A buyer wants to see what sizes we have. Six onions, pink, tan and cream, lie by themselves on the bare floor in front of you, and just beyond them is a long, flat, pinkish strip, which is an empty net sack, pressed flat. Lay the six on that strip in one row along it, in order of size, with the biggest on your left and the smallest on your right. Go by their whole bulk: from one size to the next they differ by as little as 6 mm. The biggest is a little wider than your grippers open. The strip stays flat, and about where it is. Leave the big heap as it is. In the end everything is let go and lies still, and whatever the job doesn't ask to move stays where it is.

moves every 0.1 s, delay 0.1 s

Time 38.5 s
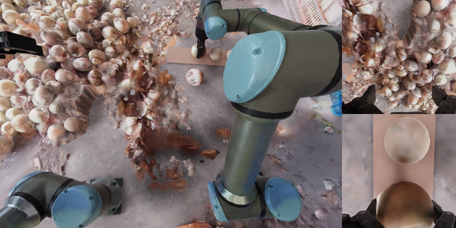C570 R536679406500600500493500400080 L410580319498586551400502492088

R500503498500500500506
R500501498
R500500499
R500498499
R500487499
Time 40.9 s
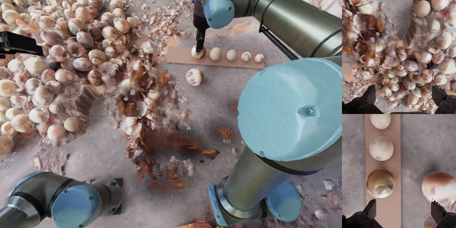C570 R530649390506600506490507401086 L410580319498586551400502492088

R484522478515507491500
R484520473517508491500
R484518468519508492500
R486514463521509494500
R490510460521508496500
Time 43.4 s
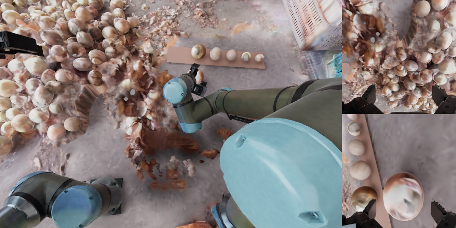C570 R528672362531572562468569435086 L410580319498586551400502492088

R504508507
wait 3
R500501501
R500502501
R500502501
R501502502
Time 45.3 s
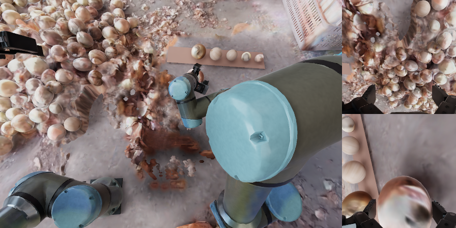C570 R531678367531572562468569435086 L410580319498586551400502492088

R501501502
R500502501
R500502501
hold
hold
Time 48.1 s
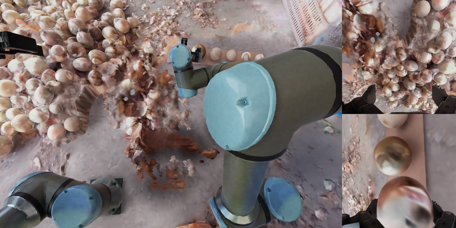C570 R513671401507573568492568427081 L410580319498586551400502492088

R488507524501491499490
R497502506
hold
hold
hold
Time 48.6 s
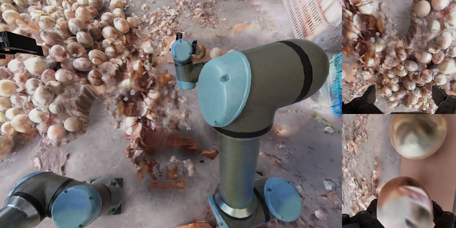C570 R508674410499572569501569428081 L410580319498586551400502492088

R500506500
R500512500
R500511500500500500514
R500507500500500500507
R500502500500500500507
R500501499500500500505
R500499498
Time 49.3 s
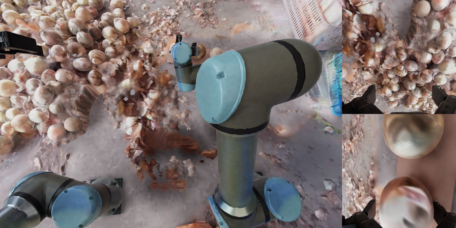C570 R508677410499572569501569428087 L410580319498586551400502492088

R500499498
R501492492
R500486485
R500474474
R500467467
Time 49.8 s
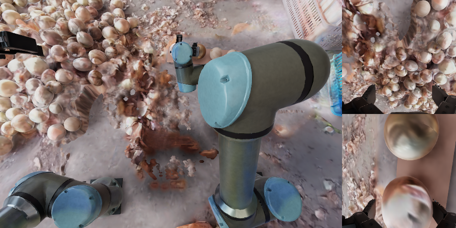C570 R508674407499572569501569428087 L410580319498586551400502492088

R501459460
R500457458
R500451465
R500446474
R500463487
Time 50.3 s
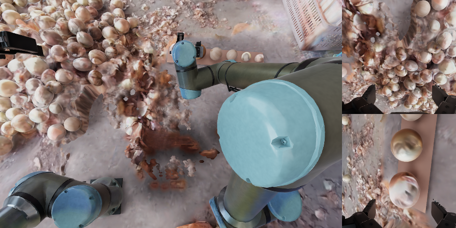C570 R509654391499572569501569428087 L410580319498586551400502492088

R499484494
R500501498
R500502499
R500502499
hold
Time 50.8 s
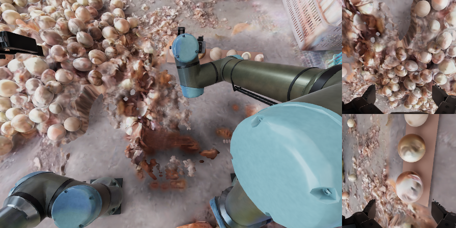C570 R509648389499572569501569428087 L410580319498586551400502492088

hold
hold
hold
hold
hold
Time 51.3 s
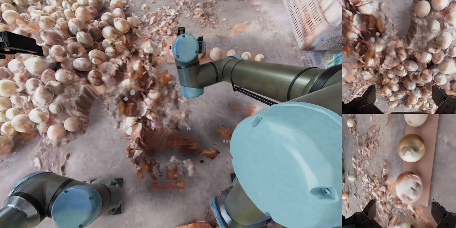C570 R509648389499572569501569428087 L410580319498586551400502492088

hold
hold
hold
hold
hold
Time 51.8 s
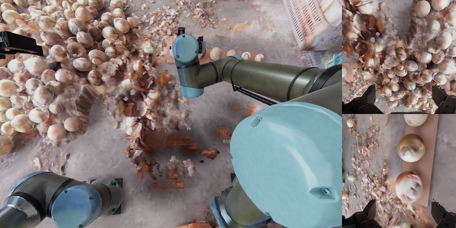C570 R509648389499572569501569428087 L410580319498586551400502492088

done
